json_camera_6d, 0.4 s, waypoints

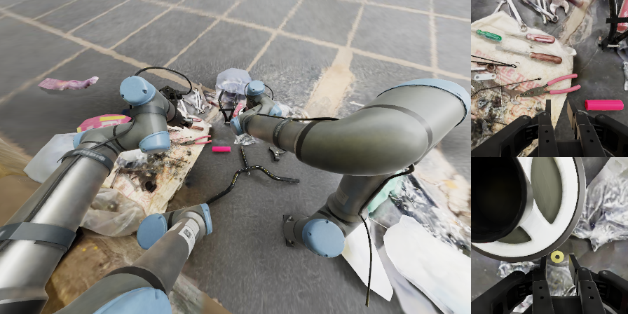R 94 -180 855, 2 39 92, 97 20 -11, 32. L -247 -151 645, 2 6 100, 100 1 -2, 24. Camera 747, -2 -40 -92
{"right": {"position": [0.094, -0.180, 0.855], "rotation": [0.230, -0.897, 0.376, 0.973, 0.205, -0.107], "gripper": 0.032}, "left": {"position": [-0.247, -0.151, 0.645], "rotation": [0.010, -0.998, 0.057, 1.000, 0.009, -0.024], "gripper": 0.024}}

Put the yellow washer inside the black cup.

{"right": {"position": [0.095, -0.174, 0.870], "rotation": [0.229, -0.897, 0.377, 0.973, 0.200, -0.114], "gripper": 0.031}, "left": {"position": [-0.247, -0.151, 0.645], "rotation": [0.009, -0.998, 0.058, 1.000, 0.008, -0.024], "gripper": 0.024}}
